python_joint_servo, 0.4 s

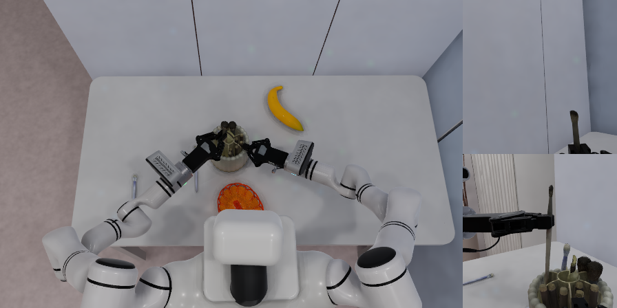R joints 34 98 -153 -43 14 -48 37, 413 -26 126, 46 85 -25, 88 -48 -1, 0. L joints -17 -95 147 69 145 -42 -186, 415 39 218, 68 -73 2, -73 -68 1, 6. Camera -35 30 1269, 35 -1 -94, -3 -100 0
right.servo_j([0.593, 1.712, -2.664, -0.757, 0.252, -0.844, 0.641])
right.gripper.move(0.000)
left.servo_j([-0.295, -1.659, 2.559, 1.208, 2.523, -0.736, -3.239])
left.gripper.move(0.006)

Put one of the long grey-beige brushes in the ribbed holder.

right.servo_j([0.590, 1.709, -2.666, -0.768, 0.251, -0.824, 0.639])
left.servo_j([-0.372, -1.896, 2.633, 0.650, 2.587, -1.068, -3.352])
left.gripper.move(0.000)
